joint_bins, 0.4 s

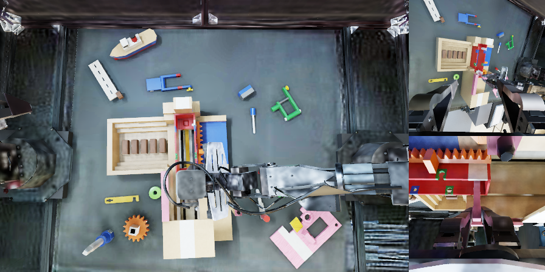R joints 3 7 23 -3 14 3, -33 35 146, -4 71 -70, -100 -6 -1, 11. L joints 14 -40 9 0 90 90, 59 255 393, 12 -49 -86, 19 -84 50, 61. Camera 0 1 699, 12 0 -99, 1 -100 0

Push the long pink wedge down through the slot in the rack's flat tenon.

128 129 129 128 128 128 0 128 128 128 128 128 128 255
